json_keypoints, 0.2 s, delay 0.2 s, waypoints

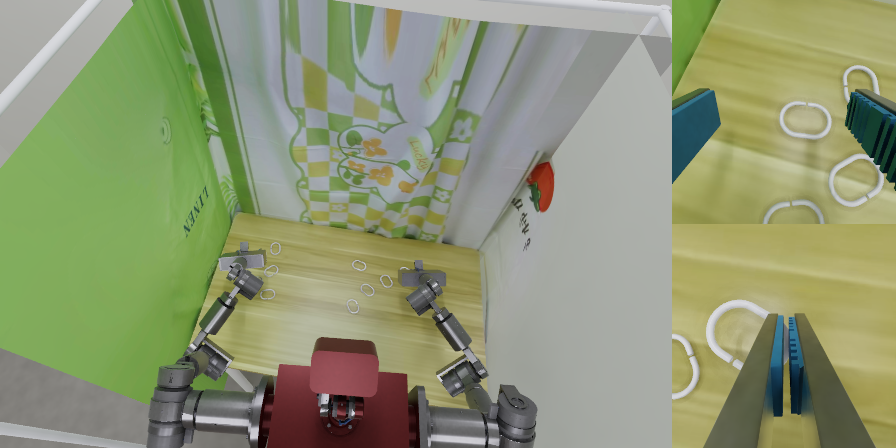R 545 -245 50, 56 4 -83, 8 -100 0, 3. L 562 360 83, 63 10 -77, 17 -99 1, 73. Camera -97 14 1341, 54 3 -84, 7 -100 1
{"right": {"points": [478.1, -250.1, 150.0, 544.2, -233.9, 50.4, 545.9, -256.7, 50.5]}, "left": {"points": [486.6, 347.7, 175.1, 570.1, 314.1, 83.1, 554.2, 406.2, 82.4]}}

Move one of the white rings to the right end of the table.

{"right": {"points": [506.6, -333.3, 130.2, 572.4, -345.6, 30.1, 566.0, -364.6, 30.2]}, "left": {"points": [486.4, 347.5, 175.0, 569.9, 314.0, 82.8, 554.4, 406.3, 82.8]}}
